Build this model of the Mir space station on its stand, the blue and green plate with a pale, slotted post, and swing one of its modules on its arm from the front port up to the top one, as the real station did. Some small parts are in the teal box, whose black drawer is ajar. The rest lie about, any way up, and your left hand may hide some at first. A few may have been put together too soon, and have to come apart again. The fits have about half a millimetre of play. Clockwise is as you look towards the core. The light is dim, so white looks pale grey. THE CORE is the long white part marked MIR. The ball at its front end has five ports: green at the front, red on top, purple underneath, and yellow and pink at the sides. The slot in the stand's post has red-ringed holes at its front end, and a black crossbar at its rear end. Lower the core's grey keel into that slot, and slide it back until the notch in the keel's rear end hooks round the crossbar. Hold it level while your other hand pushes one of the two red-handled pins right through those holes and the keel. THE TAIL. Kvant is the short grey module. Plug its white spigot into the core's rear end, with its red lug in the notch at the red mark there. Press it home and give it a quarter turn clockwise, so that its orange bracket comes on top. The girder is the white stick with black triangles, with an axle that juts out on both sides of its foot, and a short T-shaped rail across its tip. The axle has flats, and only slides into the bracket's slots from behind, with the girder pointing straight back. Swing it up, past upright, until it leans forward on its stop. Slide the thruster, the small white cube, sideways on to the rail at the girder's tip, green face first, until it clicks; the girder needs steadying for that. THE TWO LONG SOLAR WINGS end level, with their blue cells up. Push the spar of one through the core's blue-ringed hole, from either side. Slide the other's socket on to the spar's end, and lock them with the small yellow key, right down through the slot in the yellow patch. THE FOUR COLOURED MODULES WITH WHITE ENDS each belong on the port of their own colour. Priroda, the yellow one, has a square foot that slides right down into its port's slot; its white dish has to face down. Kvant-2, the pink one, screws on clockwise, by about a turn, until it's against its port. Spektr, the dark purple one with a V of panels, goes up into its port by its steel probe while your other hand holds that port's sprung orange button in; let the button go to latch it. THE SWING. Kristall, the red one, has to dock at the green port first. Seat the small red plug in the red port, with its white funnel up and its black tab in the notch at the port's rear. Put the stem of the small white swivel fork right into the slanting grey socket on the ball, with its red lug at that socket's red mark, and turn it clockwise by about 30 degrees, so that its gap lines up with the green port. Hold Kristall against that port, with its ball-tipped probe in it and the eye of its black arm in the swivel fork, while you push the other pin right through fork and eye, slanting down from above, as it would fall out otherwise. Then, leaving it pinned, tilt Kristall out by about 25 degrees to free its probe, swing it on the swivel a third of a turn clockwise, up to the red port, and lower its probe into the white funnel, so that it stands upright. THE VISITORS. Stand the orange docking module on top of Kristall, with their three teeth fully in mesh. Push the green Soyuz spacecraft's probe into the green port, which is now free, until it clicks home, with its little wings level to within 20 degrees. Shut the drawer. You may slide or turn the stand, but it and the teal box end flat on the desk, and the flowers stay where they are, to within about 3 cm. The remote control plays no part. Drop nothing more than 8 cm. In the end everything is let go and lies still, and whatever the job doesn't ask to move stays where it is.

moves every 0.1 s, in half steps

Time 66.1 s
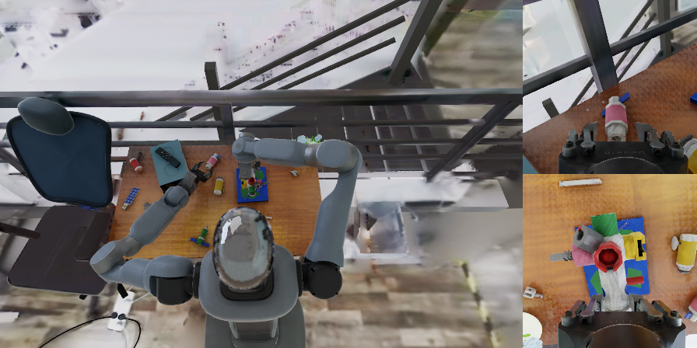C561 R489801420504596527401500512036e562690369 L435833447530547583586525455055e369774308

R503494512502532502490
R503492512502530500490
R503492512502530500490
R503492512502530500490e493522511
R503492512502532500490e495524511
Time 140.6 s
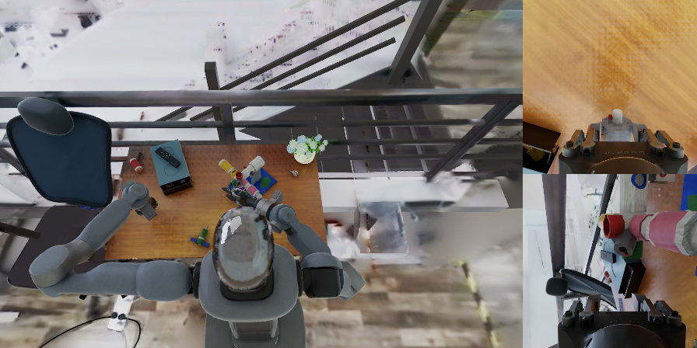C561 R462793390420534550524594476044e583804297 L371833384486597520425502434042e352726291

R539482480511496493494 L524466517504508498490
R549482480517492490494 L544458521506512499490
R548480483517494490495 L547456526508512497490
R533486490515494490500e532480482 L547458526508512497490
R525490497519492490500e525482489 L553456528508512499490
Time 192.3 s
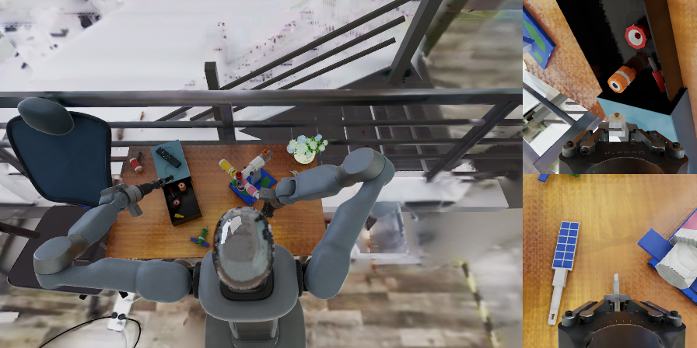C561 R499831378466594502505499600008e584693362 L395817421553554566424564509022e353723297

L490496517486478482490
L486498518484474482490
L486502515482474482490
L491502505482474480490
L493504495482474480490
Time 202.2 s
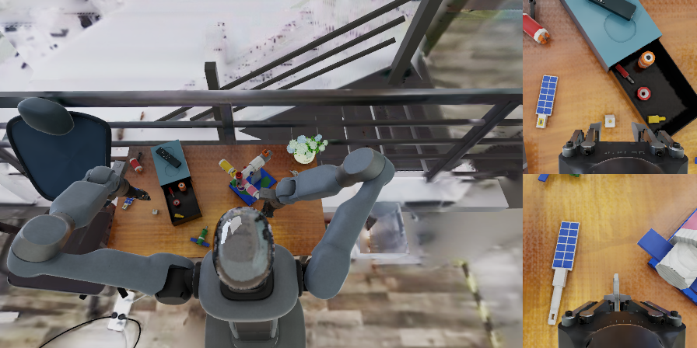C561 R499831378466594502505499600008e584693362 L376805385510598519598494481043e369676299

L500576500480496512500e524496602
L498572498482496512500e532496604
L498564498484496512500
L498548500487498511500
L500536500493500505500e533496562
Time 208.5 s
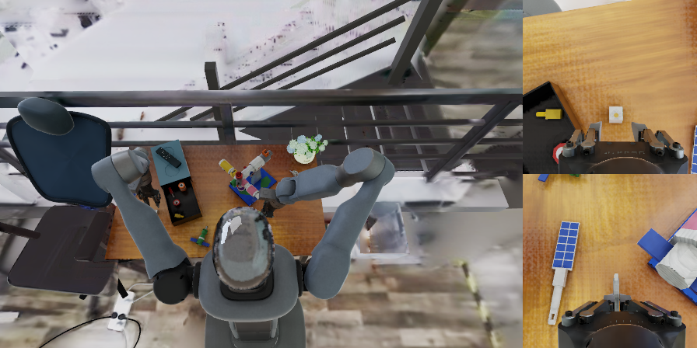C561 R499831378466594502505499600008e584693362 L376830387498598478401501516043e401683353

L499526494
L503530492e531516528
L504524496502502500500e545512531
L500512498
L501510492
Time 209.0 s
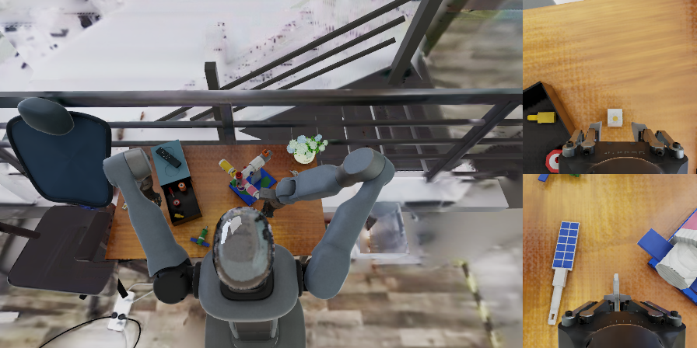C561 R499831378466594502505499600008e584693362 L375835386497598479401501516043e405686358

L502512496e528510519
L502512496e534512522
L500510496
L500510496
L502510498
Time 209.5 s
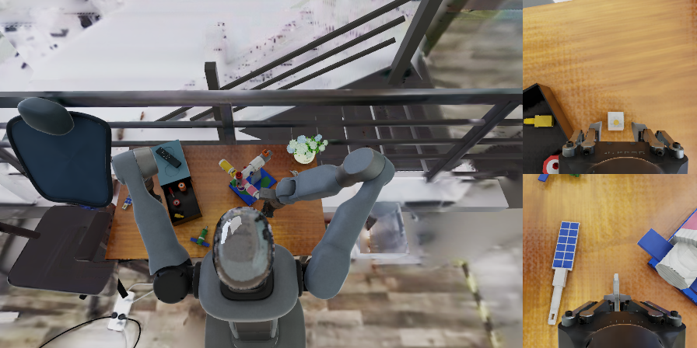C561 R499831378466594502505499600008e584693362 L375838385497598479401501516043e409688361

L502506500e517508512
L504502500500500498460e517506510
L502500500498500500460
L502500502500500500468
L504500502500500500479
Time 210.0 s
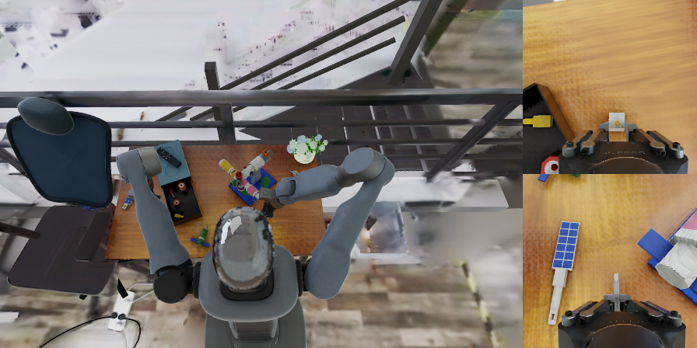C561 R499831378466594502505499600008e585692361 L375839385498598479401501516022e411688362

L504500500500500500479
L504500500500500500479
L504500500
L504500500
L504500500
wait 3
R526478519516494504493 L506470501500502498490
R552456540529488507493 L508440503
R565446546533488510493 L528426519505510491490
R563446546533488512493e588486420 L551430526508516483490
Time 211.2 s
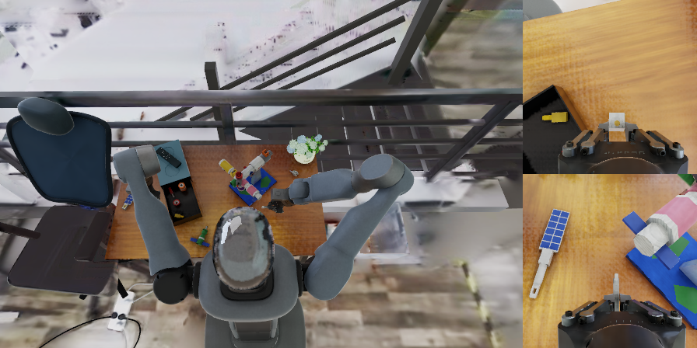C561 R509823386459590518496479598008e595688351 L380828387501598480402506521022e413681358

R554456539525492509493e577498426 L559438529508516481490
R543464529519494508493 L555446529508516483490
R537466528521492507493 L551450526508514483490
R528478519514496504493 L536466518505510489490
R526476521513496506493 L534466518505510491490
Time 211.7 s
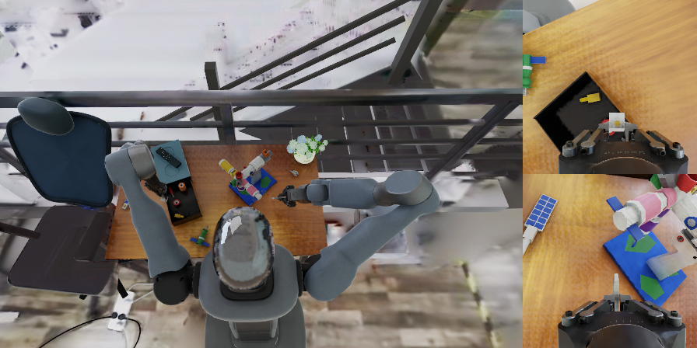C561 R518815393453583530492463593008e607688338 L391817393512598485407516532022e413673352

R533470526517492506493 L546458519508514487490
R545468531519494506493 L553448528510516483490
R531476524514498504493e533516458 L534464518505510489490
R531478526513498506493e533520456 L534466520505508489490
R533470528519492506493 L544456523510512487490
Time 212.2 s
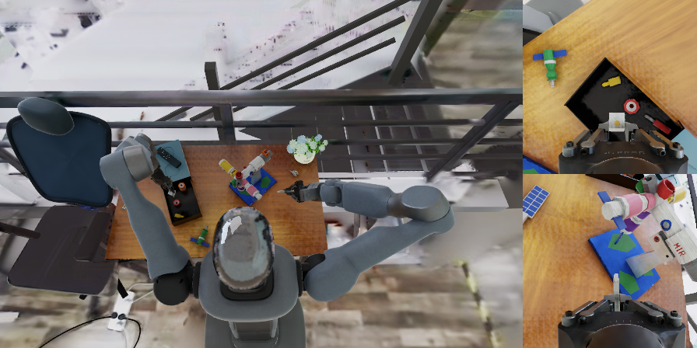C561 R526808398447576538489449586008e616690326 L402808397521597487413525543022e413669348

R544468535521494507493 L551448530512516485490e480478467
R529476526513498506493 L534464518507510489490e479488475
R533476528514496504493 L538468519507508489490
R537468530519492506493 L550464522510512487490
R546466538521494507493e533540445 L561458525512516485490
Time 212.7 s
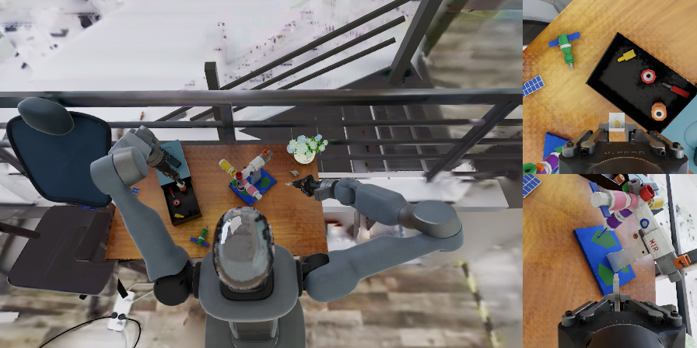C561 R535801405440565546486434574008e622695315 L415797403532594493423530556022e410665343

R533478526514498504493e525536461 L541472515507510489490e480494482
R531476526513498506493 L543478513509510489490e476496481
R535470528519494506493 L557480515512512487490
R546468538521494507493 L573476517514514485490
R531478528514496504493 L547486512509508491490
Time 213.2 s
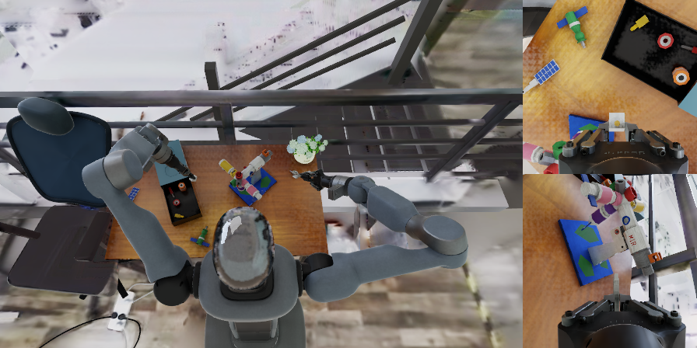C561 R543794411434555551485424563008e627703307 L429792407541591497432533566022e408663340

R516484532514498504493e509530495 L545486511509508491490
R500484536519494506493e505526511 L559482515512512487490
R499486540521494509493 L573478517514514485490
R503496527512496503493 L547486512511508491490
R489502529512496503493 L547486510511508491490e483502490
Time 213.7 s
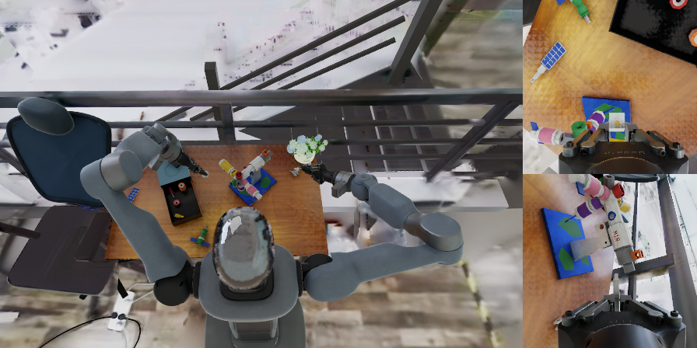C561 R543791418430545555486415552008e627706310 L442789410548587501441532574022e407663339

R469500539519492506493 L559482513513510489490e481504492
R463506542519492506493 L573478517516512488490
R478508530512496503493 L547484512509508491490
R478506530512494503493 L547486510509508491490
R471502541518494504493 L559484515514510487490
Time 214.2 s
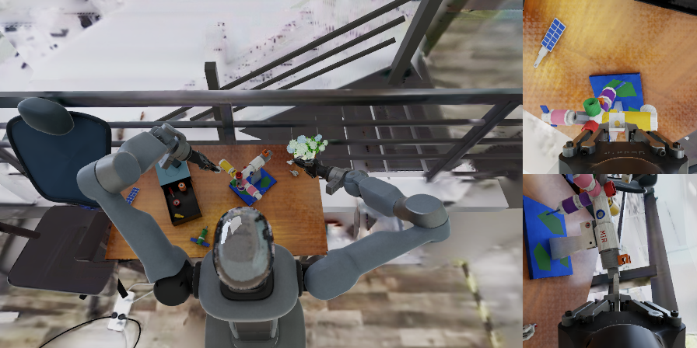C561 R535790427424532556489408537008e622706325 L455785413556583506450528582022e405663338

R464504546520492504493e477528562 L573480515516512486490
R478506530514494504493e485526539 L545488507511508491490
R480506532513496506493 L547488510511508493490
R469502541517494506493 L559484515515510490490
R460504546520492504493 L573480515516512488490
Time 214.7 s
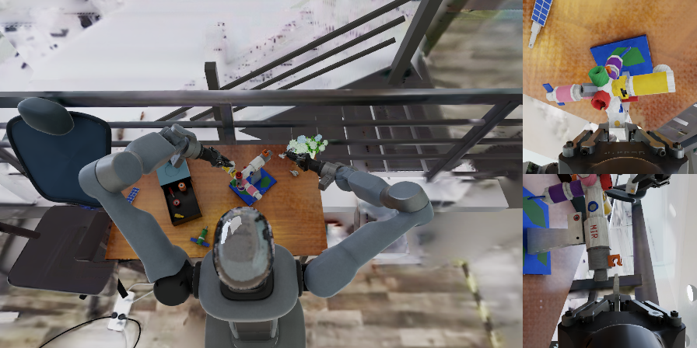C561 R527790436419519555492403522008e616711339 L471781417564576511460521589022e405665340

R478504534514496502493 L547488508509506493490
R480506532514496504493 L547488510511506493490e493510507
R471502541519494506493e471542541 L559484513515510490490e493512509
R465504544520492504493e467548544 L567482512518510488490
R480502534514496504493 L545488509513506493490
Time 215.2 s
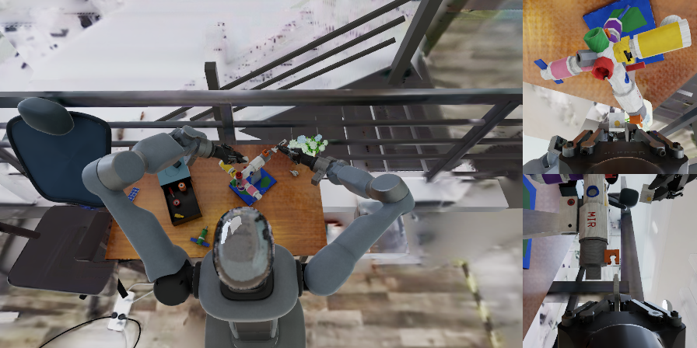C561 R518790445415507552495400506008e608720350 L486777420571568515468513594022e405667342

R486502515506498503493 L540490505509506495490
R488504499504500500493 L537490508509506495490
R485500494 L535492508509506495490
R485500492 L527492509508504497490
R487500492 L521494509506504497490
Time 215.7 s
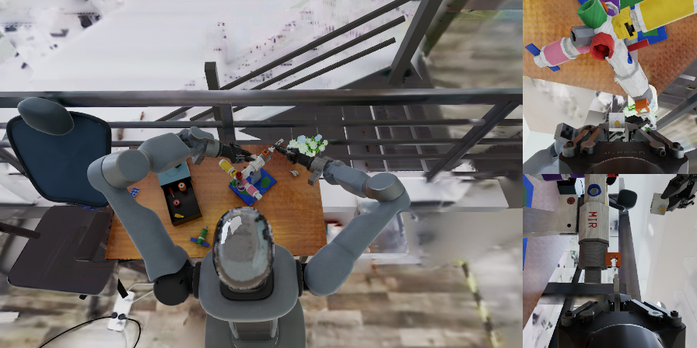C561 R514791446415505552496400502008e606722353 L495775422575564517473507596022e407668345

R491500495 L517494506506504497490
R492498497502498502493 L511496505
R494498499 L511494505
R494502499 L512494503504502498490
R496500498 L511494505e492508503
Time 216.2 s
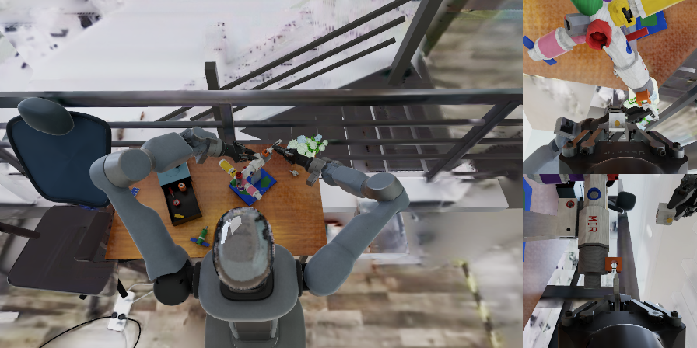C561 R512791445414503551497400501008e606723353 L499774422576562517475504597022e408669346

R494500497 L510498503502502498490e491508505
R496500498 L508496503
L502496504
L502496504
L500498504
hold
